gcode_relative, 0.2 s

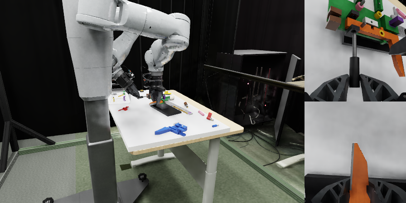R 321 102 64, 1 1 -100, -26 96 1, 23. L 238 198 74, 59 -33 -74, 14 -85 50, 12. Camera -75 -883 422, 33 89 -32, 94 -35 0

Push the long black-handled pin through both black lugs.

T1 G91 G1 X0.0 Y0.0 Z0.0 A0.0 B0.0 C0.0 S0.0
T2 G91 G1 X4.3 Y-0.1 Z0.9 A0.0 B0.0 C0.1 S0.0
